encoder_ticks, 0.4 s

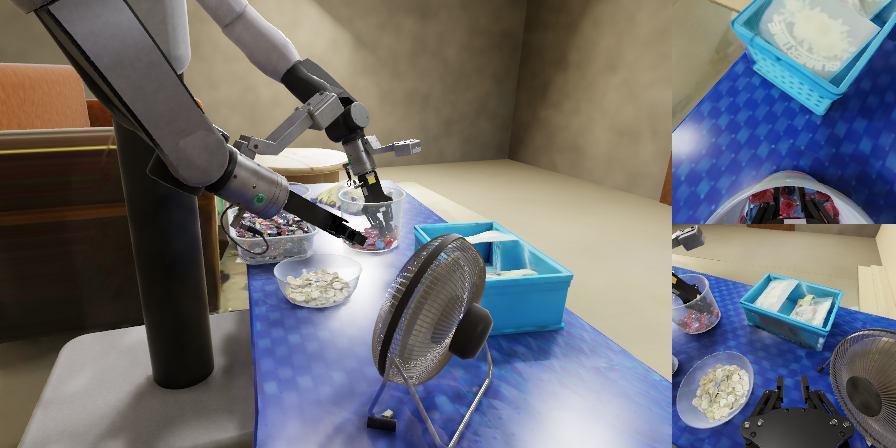R joints -46 59 -19 -92 44 -26 -4, 259 -341 173, 79 24 -56, 28 -96 -2, 22. L joints -42 1 87 -28 -38 21 -17, 462 -4 45, 25 -33 -91, -85 -52 -5, 22. Camera 60 -903 396, 28 90 -33, 95 -30 0
1527,2715,1829,999,2553,1754,2000,22,1574,2059,3037,1727,1618,2290,1858,22

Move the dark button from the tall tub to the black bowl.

1527,2715,1829,999,2553,1754,2000,21,1577,2017,3041,1801,1622,2258,1846,18
